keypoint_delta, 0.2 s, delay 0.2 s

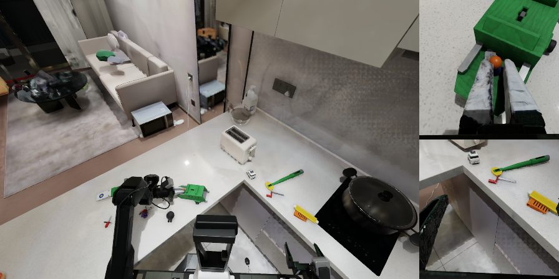R 338 750 168, 2 18 98, 100 1 -3, 101. L -159 916 489, 89 35 29, 32 -1 -95, 11. Camera 966, 0 72 70, 100 0 0

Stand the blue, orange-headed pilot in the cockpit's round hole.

L498497500497506506501505494
